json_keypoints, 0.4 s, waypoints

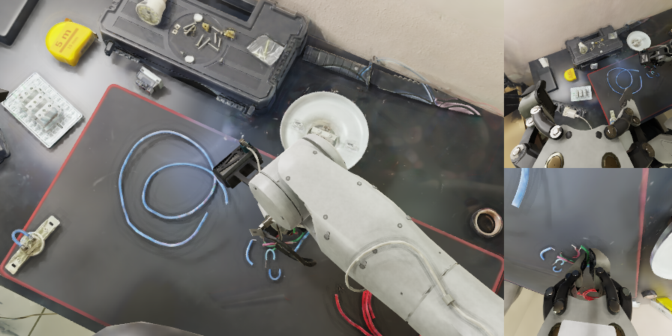R 390 34 11, 0 0 -100, 93 -36 0, 4. L 355 449 288, 76 -31 -57, -38 -92 -1, 121. Camera 197 6 955, 25 12 -96, 43 -90 0
{"right": {"points": [389.9, 34.2, 130.6, 378.9, 38.7, 10.6, 401.0, 30.1, 10.6]}, "left": {"points": [263.3, 486.2, 356.1, 327.8, 383.8, 287.5, 381.8, 513.6, 288.7]}}

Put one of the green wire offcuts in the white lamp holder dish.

{"right": {"points": [390.2, 35.0, 171.3, 381.1, 39.2, 51.3, 399.7, 31.9, 51.3]}}
